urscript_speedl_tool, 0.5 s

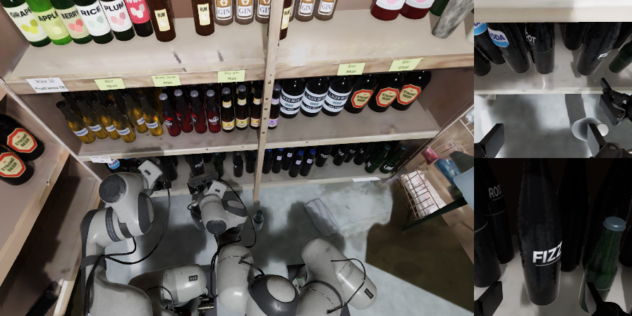R -185 1016 545, -26 46 85, 96 0 29, 88. L -338 859 417, -4 89 46, 100 1 8, 88. Camera 1191, -2 85 53, 100 2 0

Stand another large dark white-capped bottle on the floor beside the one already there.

speedl(in_tool([0.017, -0.028, -0.008, 0.09, 0.07, -0.03]), a=5) # right
rq_move(1) # right
speedl(in_tool([0.000, 0.000, 0.000, 0.00, 0.00, 0.00]), a=5) # left
rq_move(0) # left
